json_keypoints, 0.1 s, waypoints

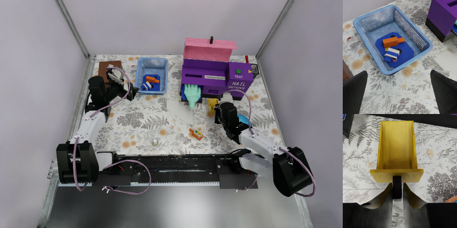R 274 -230 71, 83 5 -55, 8 -100 2, 12. L 360 224 211, 81 -55 -21, -56 -83 0, 92. Camera -193 41 940, 47 -2 -88, -1 -100 2
{"right": {"points": [173.7, -236.1, 137.4, 272.4, -213.7, 71.0, 274.9, -245.5, 71.6]}, "left": {"points": [262.9, 289.2, 235.7, 329.1, 177.2, 211.1, 391.6, 270.2, 210.8]}}

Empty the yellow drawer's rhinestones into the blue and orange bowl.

{"right": {"points": [185.4, -235.1, 145.6, 292.0, -218.2, 92.0, 293.2, -238.2, 92.0]}, "left": {"points": [262.8, 288.5, 236.0, 329.4, 176.8, 210.7, 391.6, 270.3, 210.6]}}
